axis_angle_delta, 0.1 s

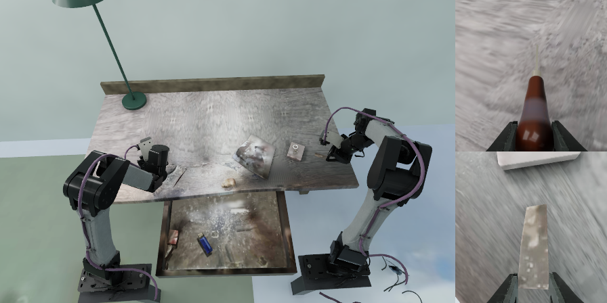R 381 -426 71, 20 30 -93, 84 -55 1, 20. L 451 292 42, 81 39 -44, 44 -90 0, 21. Camera -135 1 884, 57 -3 -82, -5 -100 0

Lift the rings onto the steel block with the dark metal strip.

right position: -0.1 -0.4 -0.6; rotation: 0.82 -0.57 0.04 11.5; gripper: 0.0
left rotation: -0.54 -0.76 -0.37 0.1; gripper: 0.0
